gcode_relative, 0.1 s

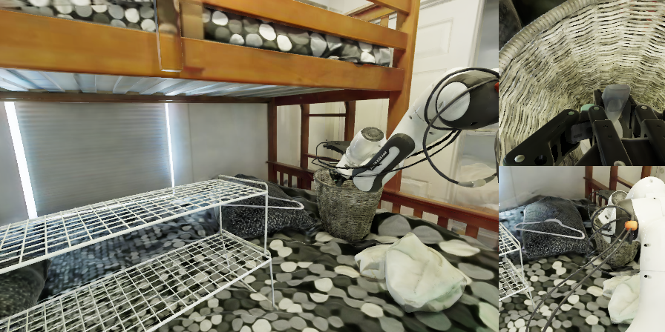R 780 -352 239, 65 -36 -67, -52 -85 -4, 22. Camera 75 526 545, 84 -49 -21, -51 -86 -2

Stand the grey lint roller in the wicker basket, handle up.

G91 G1 X-0.4 Y-0.3 Z-4.3 A0.0 B0.0 C0.0 S0.0
